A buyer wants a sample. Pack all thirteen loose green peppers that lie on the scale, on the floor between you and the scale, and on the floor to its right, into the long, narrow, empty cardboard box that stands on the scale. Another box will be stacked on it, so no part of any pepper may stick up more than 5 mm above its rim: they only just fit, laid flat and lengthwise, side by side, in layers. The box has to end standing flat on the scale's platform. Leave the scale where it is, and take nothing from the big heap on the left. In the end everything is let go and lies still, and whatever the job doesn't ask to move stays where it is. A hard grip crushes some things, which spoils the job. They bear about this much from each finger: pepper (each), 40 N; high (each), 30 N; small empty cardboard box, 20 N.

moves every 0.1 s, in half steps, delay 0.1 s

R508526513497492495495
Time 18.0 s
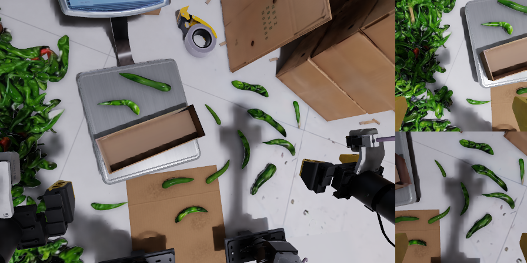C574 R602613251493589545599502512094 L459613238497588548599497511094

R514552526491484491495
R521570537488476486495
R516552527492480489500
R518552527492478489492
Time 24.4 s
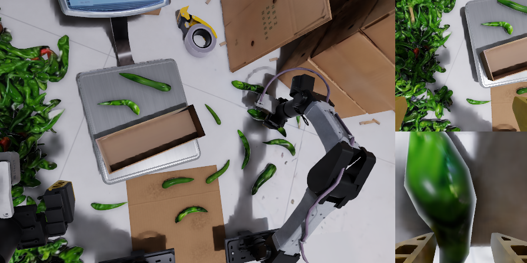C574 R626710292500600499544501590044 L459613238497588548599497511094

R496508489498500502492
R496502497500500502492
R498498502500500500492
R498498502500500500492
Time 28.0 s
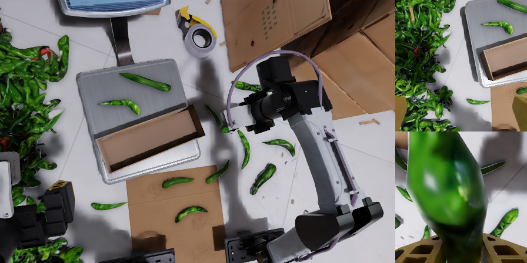C574 R578662280500600499467501595024 L459613238497588548599497511094

R496504499
R498504500
R498504500
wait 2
R471504492
R442504485502498502500
R424504483
R420506478501502504500
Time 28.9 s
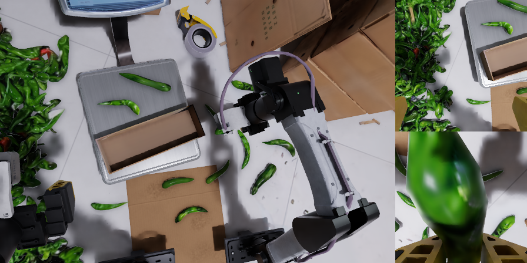C574 R572662279500600499464501593024 L459613238497588548599497511094

R424506479501506504500
R428506479501508504500
R427506477500508502500
R424508479502508502500
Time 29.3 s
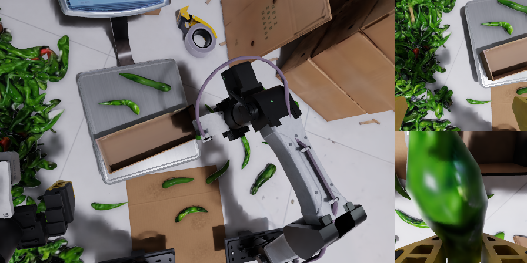C574 R558662275498600500461499592024 L459613238497588548599497511094

R426508483502508502500
R423510487502508502500
R421512490502508502500
R425522489500508502500
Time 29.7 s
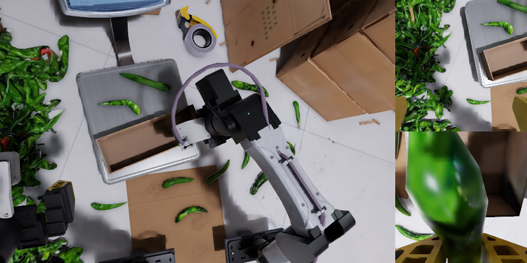C574 R544659272496600504460495592024 L459613238497588548599497511094

R423530487498508500500
R423530487498508500500
R423528488498506500500
R425528487498506500500
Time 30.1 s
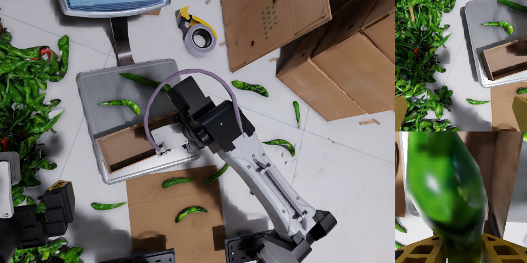C574 R530659269493600506459492591024 L459613238497588548599497511094

R427530487498508498500
R433530486496508497500
R455530491497508495500
R464530495497508495500
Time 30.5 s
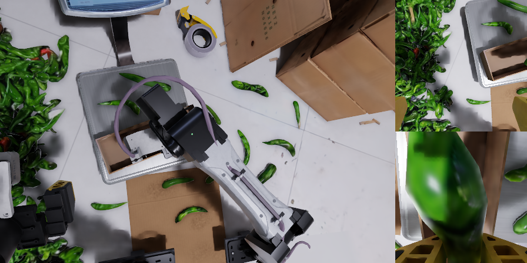C574 R517660266490599508458489590024 L459613238497588548599497511094

R470528500497508495500
R470530500499506496500
R474532498497506493500
R480532497497506493500
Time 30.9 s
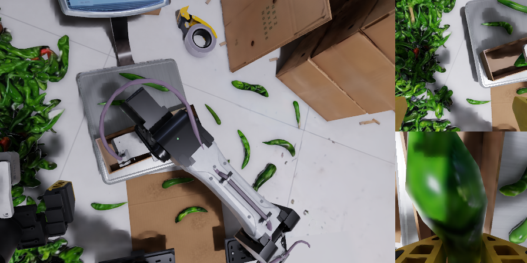C574 R511659265489599508458489590024 L459613238497588548599497511094

R484532502499506494500
R488532502499506494500
R488532502499506494500
R488532502497506491500
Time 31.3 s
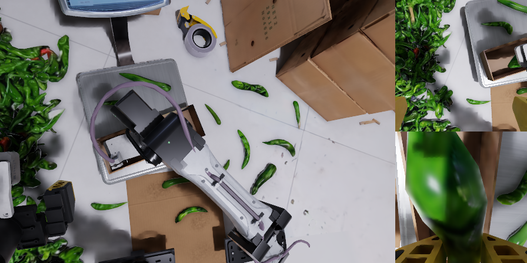C574 R507659264488599508458488590024 L459613238497588548599497511094

R490534502497506491500
R495534505499506492500
R501534506499506492500
R505532507499506492500
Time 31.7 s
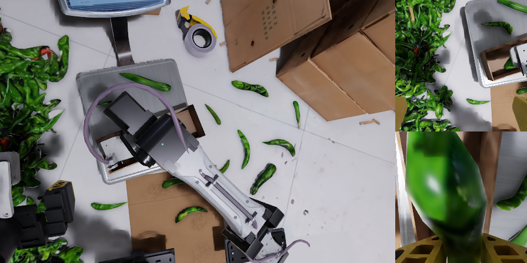C574 R505660263489599508458488590024 L459613238497588548599497511094

R505532507499506492500
R505532507499506492500
R505532507499506492500
R505528507499504494500
R503522505
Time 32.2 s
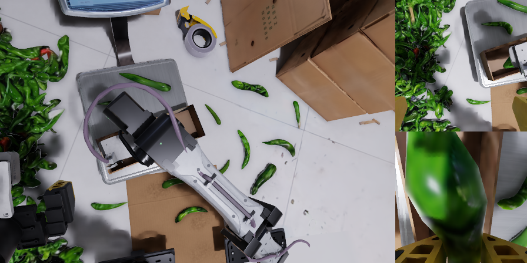C574 R505661264491599508460489591024 L459613238497588548599497511094

R504512503
R506508499
R507508497
R504506499
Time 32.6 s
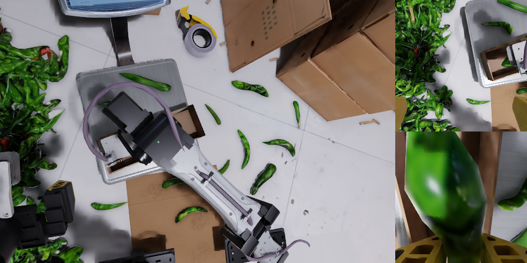C574 R505663264491599508460489591024 L459613238497588548599497511094

hold
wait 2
R503510496496500497500
R505522493495500495500
R505536493493500493500
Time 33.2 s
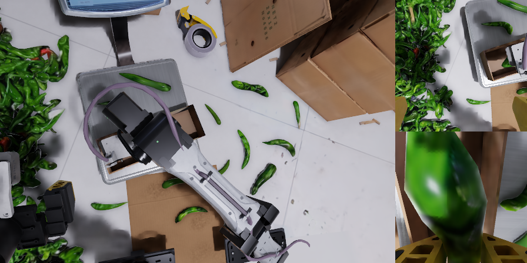C574 R505664264492599507460490591024 L459613238497588548599497511094

R505546495491500491500
R503560496490500488500
R500572498490500488500
R498564500491500491500
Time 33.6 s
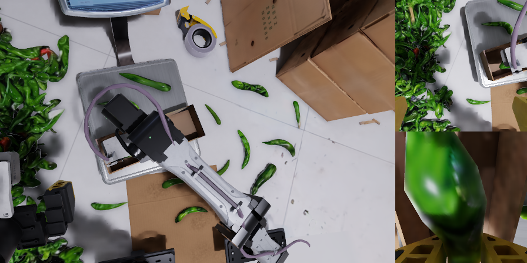C574 R507673263498600502460497592024 L459613238497588548599497511094

R496550501493500495500
R493534505
R491526507
R491514507
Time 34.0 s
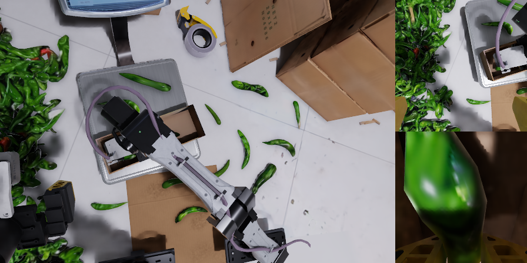C574 R507683262503600498460503591024 L459613238497588548599497511094

R500516498
R500506498500500500514
R500500498500500500508
R500496498
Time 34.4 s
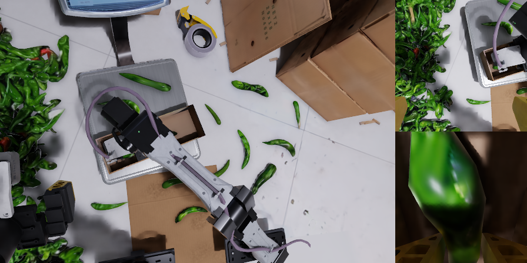C574 R506686263503600498460503592032 L459613238497588548599497511094

R500496500
R500494498
R500494500
R500494500
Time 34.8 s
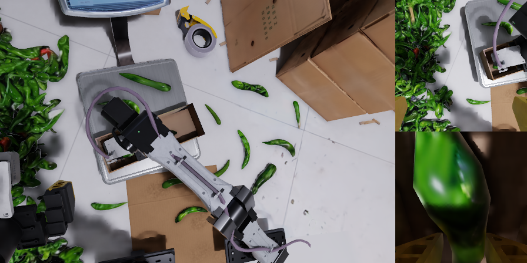C574 R507686263503600498460503591033 L459613238497588548599497511094

R495472503501500504500
R493450505
R489414508510500512500
R482394515519500523500
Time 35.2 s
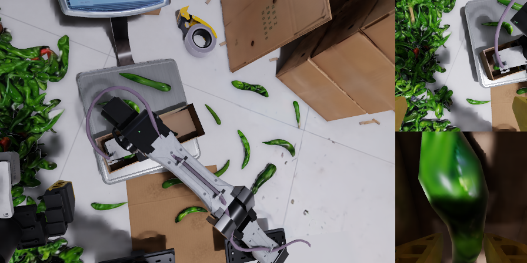C574 R507683262504600497460504591033 L459613238497588548599497511094

R491380507519500523500
R493354503519500523500
R493380505515500518500
R493422505512500514500
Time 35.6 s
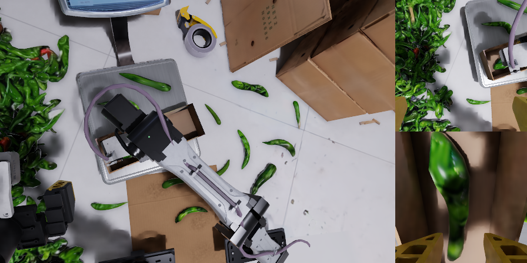C574 R506670263496600504460495591033 L459613238497588548599497511094

R493452505508500511500
R498462502505500507500
R498462502505500507500
R496460501505500507500
R496462501505500509500
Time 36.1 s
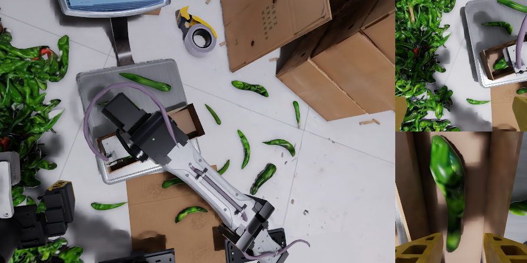C574 R506667264494600506460493591033 L459613238497588548599497511094

R493464503507500509500
R496476501503500505500
R498494502
R498510500
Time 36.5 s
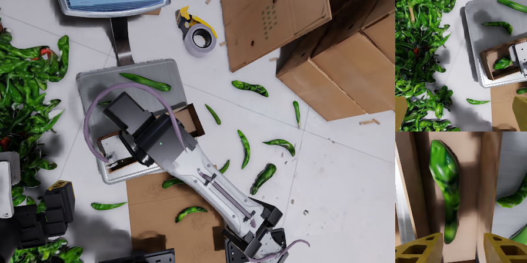C574 R505660264490599509460488591033 L459613238497588548599497511094

R498518500
R500520498
R500520500
R500520498
R500518500
R500518498
R500514500
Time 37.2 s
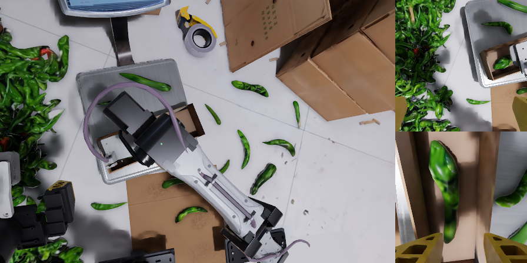C574 R505661264491599509460488591033 L459613238497588548599497511094

R500506500
hold
hold
hold
